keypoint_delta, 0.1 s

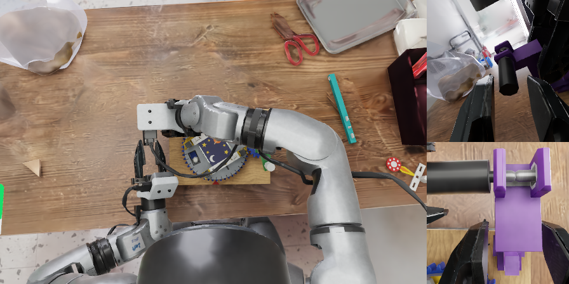R -108 626 205, -55 81 19, -4 -26 97, 42. L -134 602 144, -11 -11 99, 87 46 15, 29. Camera 737, 0 97 24, 100 0 0

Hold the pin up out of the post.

R499510500500499504500502495 L499501509500503500492499498
